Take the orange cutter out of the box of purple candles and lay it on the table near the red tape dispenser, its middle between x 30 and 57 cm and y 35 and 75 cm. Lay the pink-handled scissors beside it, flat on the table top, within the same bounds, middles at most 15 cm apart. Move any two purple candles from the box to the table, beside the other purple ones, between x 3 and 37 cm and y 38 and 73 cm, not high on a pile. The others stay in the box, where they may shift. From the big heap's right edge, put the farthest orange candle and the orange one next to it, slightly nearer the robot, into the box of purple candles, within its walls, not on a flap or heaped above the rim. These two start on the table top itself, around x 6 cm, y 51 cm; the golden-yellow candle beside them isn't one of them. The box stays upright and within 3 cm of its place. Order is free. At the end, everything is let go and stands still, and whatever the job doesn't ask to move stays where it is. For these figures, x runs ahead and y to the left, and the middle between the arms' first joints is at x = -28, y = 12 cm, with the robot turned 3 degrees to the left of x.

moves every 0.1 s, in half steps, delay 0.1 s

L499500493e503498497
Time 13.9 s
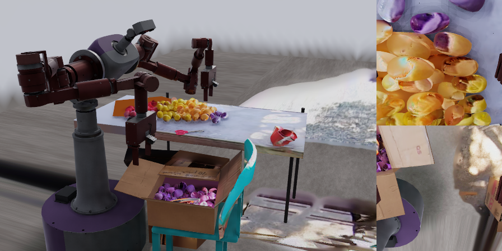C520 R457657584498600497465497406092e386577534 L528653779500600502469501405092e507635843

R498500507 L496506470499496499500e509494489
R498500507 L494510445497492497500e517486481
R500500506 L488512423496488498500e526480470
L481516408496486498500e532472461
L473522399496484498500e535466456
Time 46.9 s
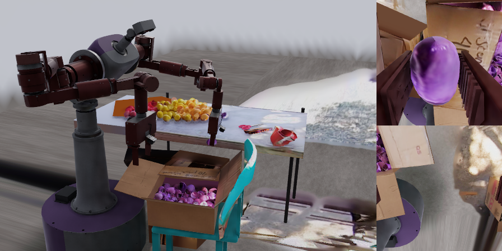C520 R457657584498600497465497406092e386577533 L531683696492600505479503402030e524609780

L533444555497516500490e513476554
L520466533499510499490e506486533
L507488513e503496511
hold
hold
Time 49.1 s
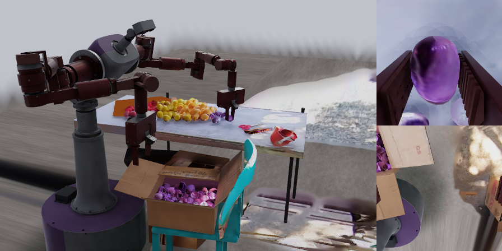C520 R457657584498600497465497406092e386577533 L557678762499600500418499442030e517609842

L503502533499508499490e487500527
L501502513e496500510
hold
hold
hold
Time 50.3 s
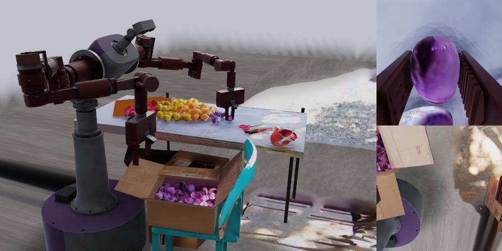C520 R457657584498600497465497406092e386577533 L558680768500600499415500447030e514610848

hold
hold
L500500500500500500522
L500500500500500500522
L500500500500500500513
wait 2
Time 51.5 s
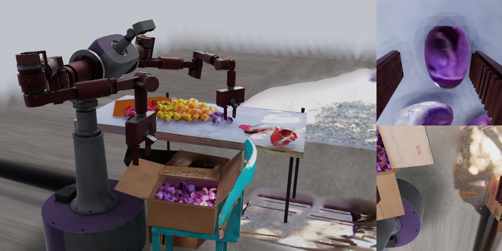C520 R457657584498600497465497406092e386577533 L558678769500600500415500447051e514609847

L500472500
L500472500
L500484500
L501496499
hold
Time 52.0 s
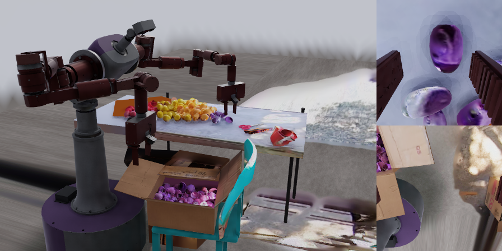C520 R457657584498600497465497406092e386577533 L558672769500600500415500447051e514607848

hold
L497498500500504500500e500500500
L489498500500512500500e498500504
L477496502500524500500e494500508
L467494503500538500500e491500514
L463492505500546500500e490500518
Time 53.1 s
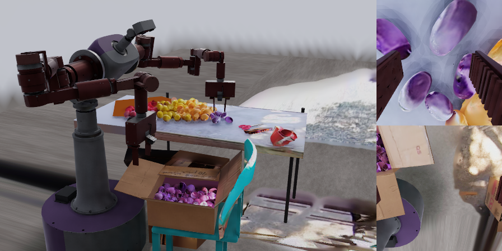C520 R457657584498600497465497406092e386577533 L544669770500600499400500508051e511607854

L449492513501558499500e484498524
L452492513500554497500e482500522
L456492512500548500500e484500521
L464494512500538500500e487500515
L474496508500528500500e490500512
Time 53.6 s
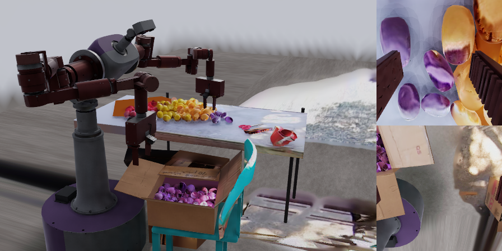C520 R457657584498600497465497406092e386577533 L529666773501600500421501562051e506607859

L486498505500516500500e496498507
L494500503500506500500e497500503
hold
hold
hold
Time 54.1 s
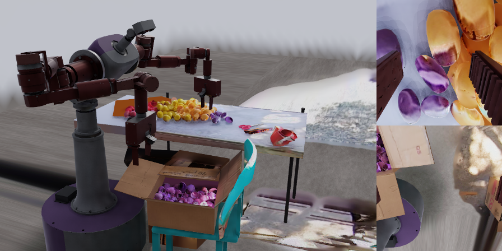C520 R457657584498600497465497406092e386577533 L526666774500600500428501570051e505607861

hold
L497510503500506500500
L496518504500514500500
L497522503500508500500
L499524501
L499514501e496524498
L499512501e496526496
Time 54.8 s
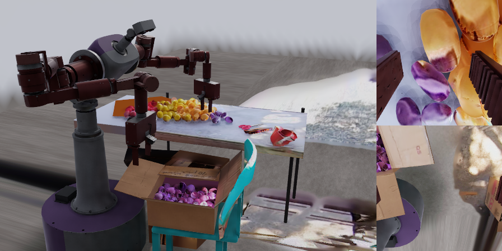C520 R457657584498600497465497406092e386577533 L525670775500600500432501574051e504608862

L497518500
L500516500
L500514500
L500514500
L499512501e496522496
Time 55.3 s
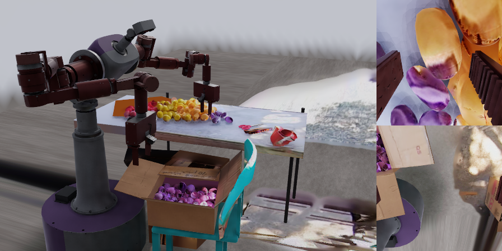C520 R457657584498600497465497406092e386577533 L525674775500600499433501574051e503612862

L497510500e496526496
L499512499
L500512500
L500510500
L499508501
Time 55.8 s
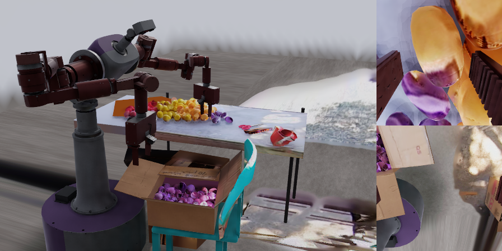C520 R457657584498600497465497406092e386577533 L525677775500600500432501574051e502616862

L500506500e496520496
L500506500e497522494
L497506500
L499504499
L500506500
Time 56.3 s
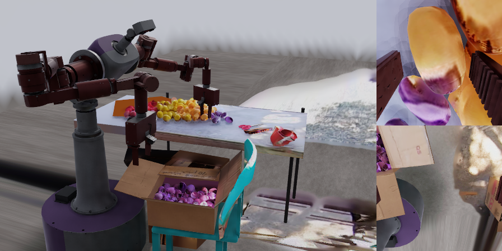C520 R457657584498600497465497406092e386577533 L525678775500600500432501574051e501619861

L500506500
L500504500e496518496
L500504500e494522494
L497506500
L499506501
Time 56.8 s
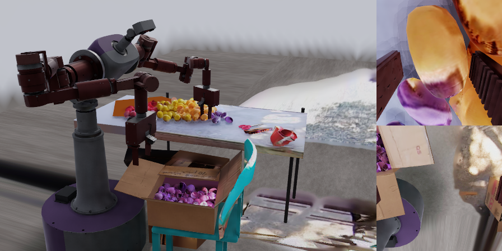C520 R457657584498600497465497406092e386577533 L525680775500600499432501574051e500621861

L500506500
L500504500
L500504500e497518494
Le496520493
L499504499
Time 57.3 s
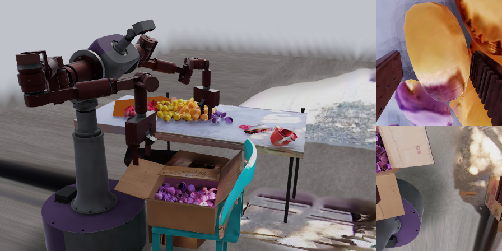C520 R457657584498600497465497406092e386577533 L525681775501600500432501574051e500623861

hold
hold
hold
L500500500500500500460
L500500500500500500460
L500500500500500500460
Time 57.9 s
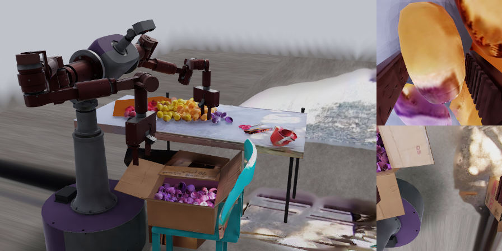C520 R457657584498600497465497406092e386577533 L525681775500600500432501574042e499624860

L500500500500500500460
L500500500500500500460
L500488500
L500476500
L500472500
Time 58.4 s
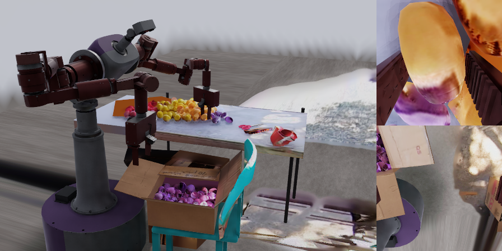C520 R457657584498600497465497406092e386577533 L525680775500600500432500574042e500624860

L500470500
L500478500
L500478500e503512489
L500474500e505514487
L500472497
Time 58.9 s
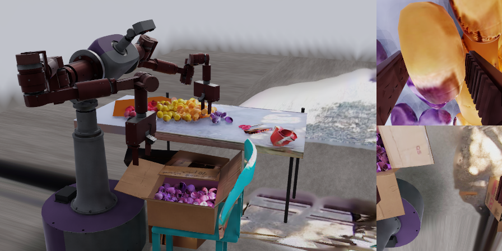C520 R457657584498600497465497406092e386577533 L525672775501600500432501574042e501624859

L501472499
L501478499
L501488499
hold
hold
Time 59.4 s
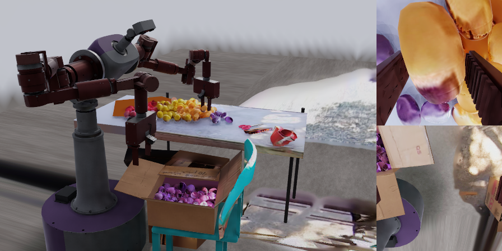C520 R457657584498600497465497406092e386577533 L525668775500600500433500574042e503624856

hold
L502502487499502501490e507502490
L504508452497508506490e525508462
L505516404496514510490e547514422
L501518361493520513490e561516387
L491516334491526514490e563512360
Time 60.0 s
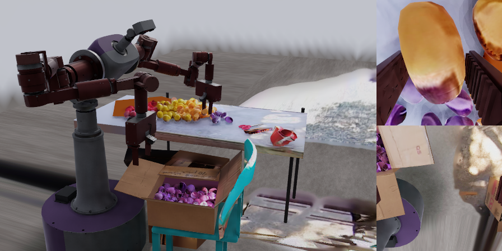C520 R457657584498600497465497406092e386577533 L526670761495600497438499578042e509625844

L480516317494530514490e558502337
L465512310495530513490e547492323
L456506318498528510490e531482327
L448502335500528506490e517474335
L450500363501524501490e502474360
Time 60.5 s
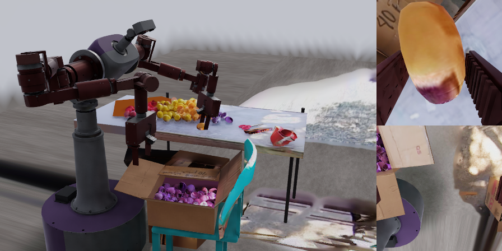C520 R457657584498600497465497406092e386577533 L518674713482598496461497592042e521625804

L457498397503518500490e496478391
L470498440501510501490e495484436
L488498478e498494477
L499498496
hold
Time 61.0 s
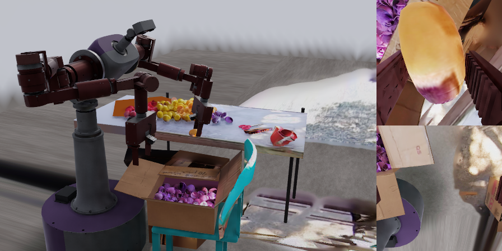C520 R457657584498600497465497406092e386577533 L510674695481598499471495596042e521621782

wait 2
L495518486500502500490e496504487
L480564447500508500490e481516451
L461616404500514497490e460532411
L444654380500520492490e438540382
L433670368499528487490e418540368
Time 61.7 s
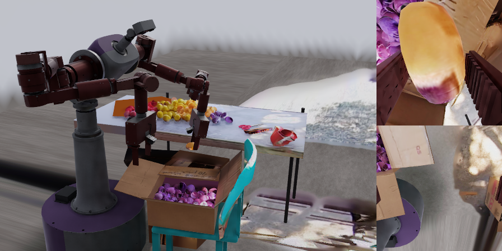C520 R457657584498600497465497406092e386577533 L506691680483599500479496598042e515624770

L434660375496530482490e404538373
L438628385493530479490e401530390
L450590412493528481490e414520416
L467548443495518489490e445510451
L485516478499506496490e478502480
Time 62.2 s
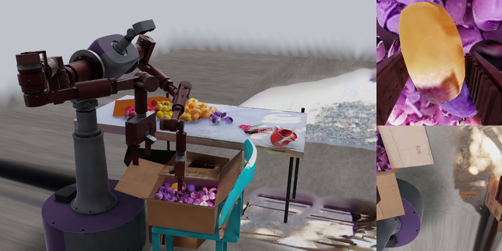C520 R457657584498600497465497406092e386577533 L490725651499600498505502600042e494633743

L497504497
hold
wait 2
L500506500e497502500
L500520500e492508497
L500524500e489510497
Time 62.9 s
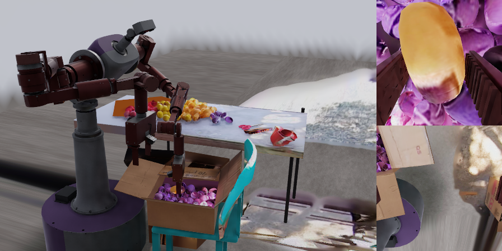C520 R457657584498600497465497406092e386577533 L491727650500600498506502600042e491633740

L499512501e494506500
hold
hold
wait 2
L500500500500500500514
L500500500500500500511
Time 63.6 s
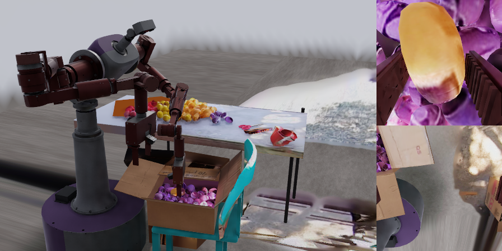C520 R457657584498600497465497406092e386577533 L491730650500600498506502600042e490634740

L500500500500500500506
hold
hold
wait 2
L500488500
L500476500
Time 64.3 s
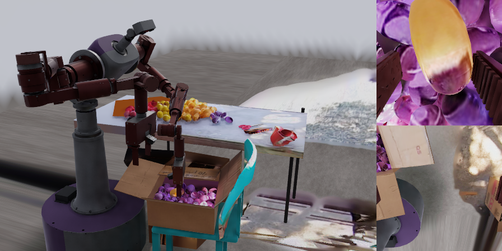C520 R457657584498600497465497406092e386577533 L490730650501600498506502600052e490634740

L499474499
L501472499
L500472500
L500472500
L503484500
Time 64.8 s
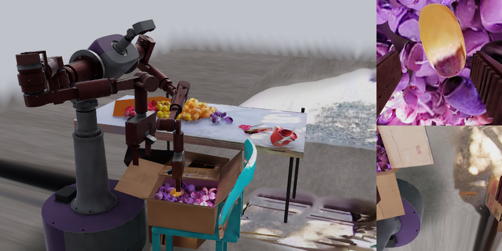C520 R457657584498600497465497406092e386577533 L490723650501600498506502600052e493631741

L503496500e507488499
Le506490497
hold
hold
hold
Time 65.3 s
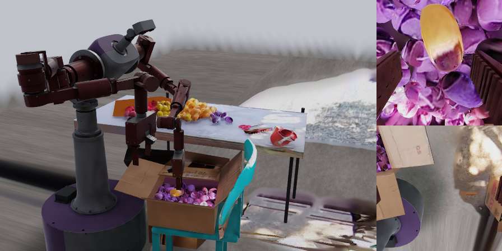C520 R457657584498600497465497406092e386577533 L490721650500600498506502600052e494630741

L490502496499498499500e500500500
L471504484493492496500e497502500
L444506470486486494500e497506500
L420508465482484495500e496508501
L413506472480484500500e496508501
L418502478483488502500e499506501
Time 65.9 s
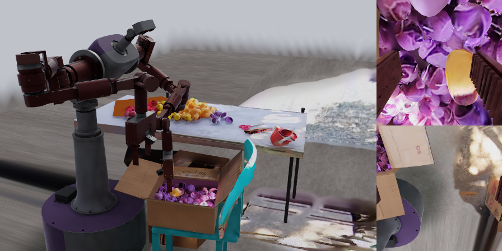C520 R457657584498600497465497406092e386577533 L480722644505599489495511599052e493630740

L445502489491494503500e497504500
L477502497e499502499
hold
hold
hold
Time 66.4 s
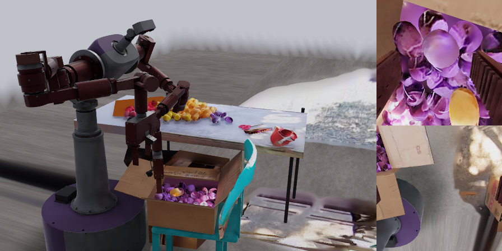C520 R457657584498600497465497406092e386577533 L468722642504598482489519598052e493631741

hold
L497506500
L496514501
L496514501501498501500
L497512500
L499512499
L499510499
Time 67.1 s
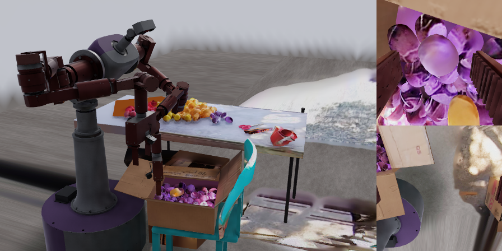C520 R457657584498600497465497406092e386577533 L467725641504598482488518598052e491632740

L499510499
L500510497
L500508497
L499506499
L499506499
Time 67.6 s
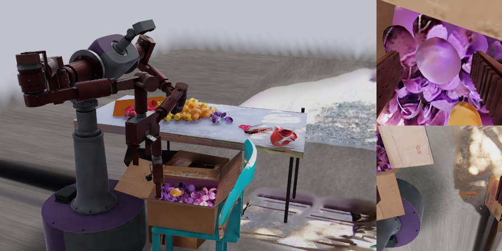C520 R457657584498600497465497406092e386577533 L467727641504598482488518598052e490633740

L500506500
L500506500e491512503
L500506500e491514503
L499506499
hold
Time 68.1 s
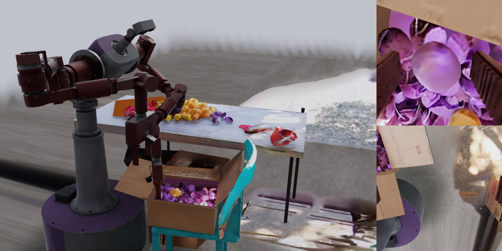C520 R457657584498600497465497406092e386577533 L467730641504598482488518598052e489635740

L500504500
L500506500
L500504500
L500504500
L499504499
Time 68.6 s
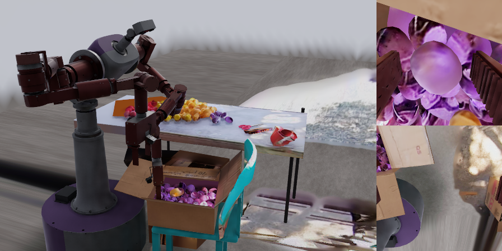C520 R457657584498600497465497406092e386577533 L467730641504598482488518598052e488636740

L499504499
L499504499
L500504500
hold
hold
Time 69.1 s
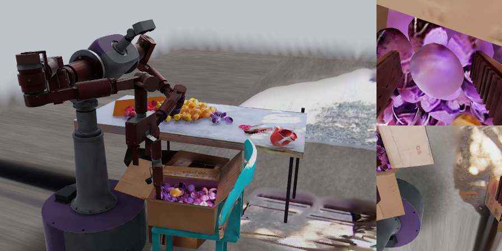C520 R457657584498600497465497406092e386577533 L467731641504598482488518598052e488636740

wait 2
L500502500500500500460
L500502500500500500460
L500500500500500500464
L500500500500500500464
L500500500500500500464
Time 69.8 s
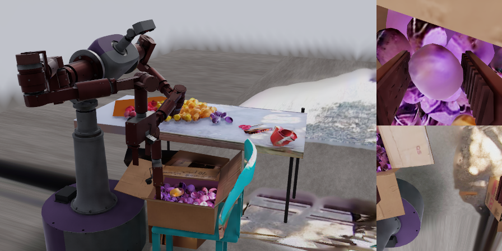C520 R457657584498600497465497406092e386577533 L467731640504598482488518598036e488636740

L500488500
L500476500
L499474501
L501472499
L501472499
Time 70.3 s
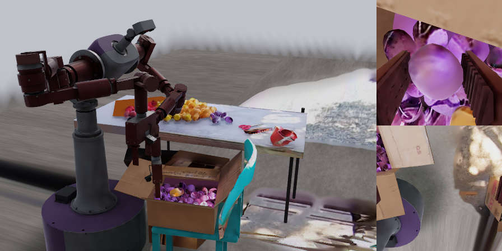C520 R457657584498600497465497406092e386577533 L466727640504598482489518598036e489635740

L501472499
L500472500
L501484501
L503496500
hold
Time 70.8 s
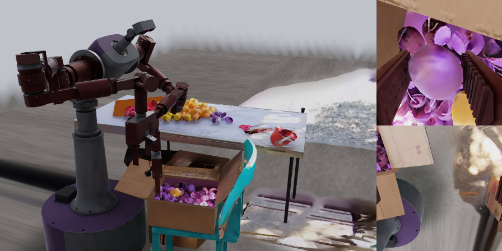C520 R457657584498600497465497406092e386577533 L466722640504598482489518598036e492632740

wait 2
L518496513503496500490e511496509
L572484550508486503490e543490536
L633460594513474505490e583478576
L676432633514466506490e606464612
L695402662515460507490e611450640
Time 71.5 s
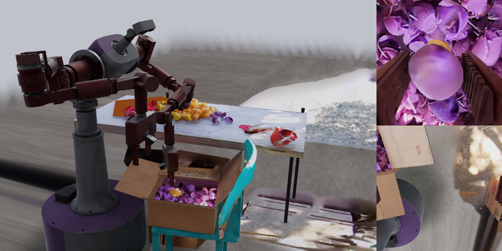C520 R457657584498600497465497406092e386577533 L486715655503599490475511596036e502629752

L685374674513460507490e599438654
L660358674508464506490e581434660
L626362659503470503490e557438647
L592388628501476501490e534450620
L552430581500486500490e517468573
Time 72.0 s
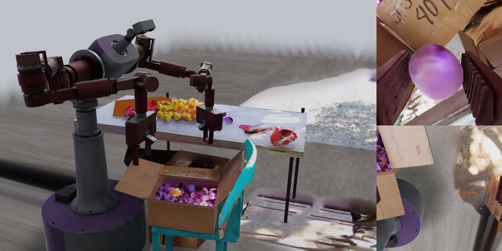C520 R457657584498600497465497406092e386577533 L527682698499600498445501584036e524614788

L519474529e505488528
L503496506
hold
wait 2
L512502519500496500490e500502517
L543508572500486500490e500506566
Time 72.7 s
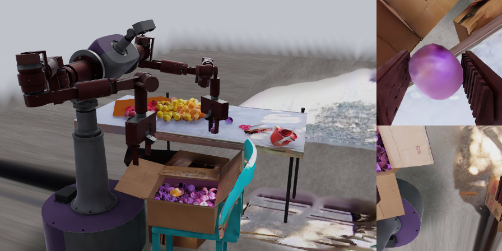C520 R457657584498600497465497406092e386577533 L532675706499600498442501581036e525611800

L572512633500476500490e493510623
L582514679503468500490e481510657
L572512691503468500490e466504659
L551508670501472499490e460500638
L527504610503482497490e468500586
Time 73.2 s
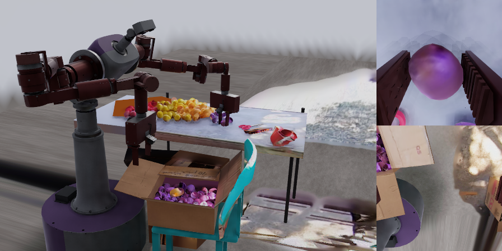C520 R457657584498600497465497406092e386577533 L547678740499600499426500568036e522612827

L510502546501492499490e486500532
L501500507
hold
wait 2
L500506500e500502500
L500516500e499506499
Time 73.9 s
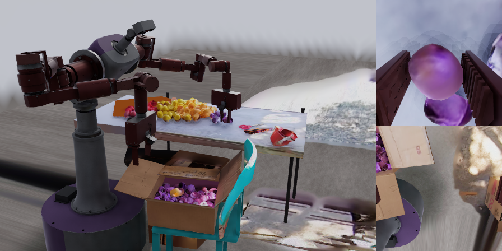C520 R457657584498600497465497406092e386577533 L551679754501600500421501561036e518612838

L500516500e499506499
L500508500e500502500
hold
hold
hold
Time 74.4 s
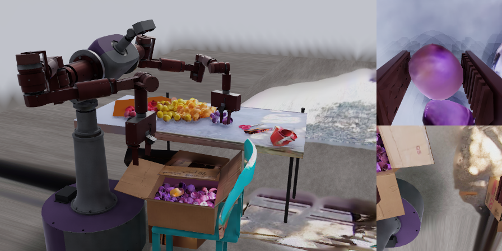C520 R457657584498600497465497406092e386577533 L550681754500600499421501561036e518613838

hold
L500500500500500500515
L500500500500500500515
L500500500500500500509
hold
hold
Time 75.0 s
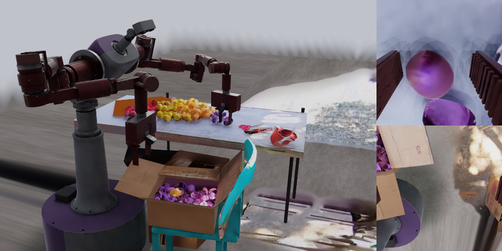C520 R457657584498600497465497406092e386577533 L550681754500600499421501561051e518613838

hold
L500488500
L500476500
L500472500
L500472500
L500472500
L500470500
